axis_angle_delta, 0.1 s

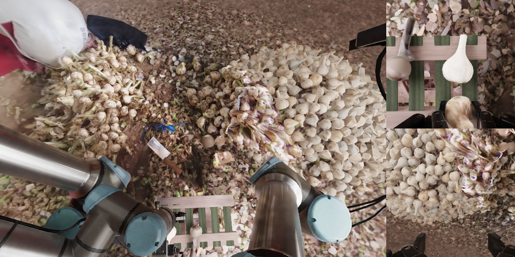R 376 -413 565, 49 0 -87, 0 100 0, 88. L 7 102 178, 0 0 -100, 1 100 0, 39. Camera 82 -5 893, 33 0 -94, -5 -100 -2

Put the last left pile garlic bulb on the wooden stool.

left position: 0.0 0.0 -1.3; rotation: -0.66 0.26 0.70 0.1; gripper: 0.5
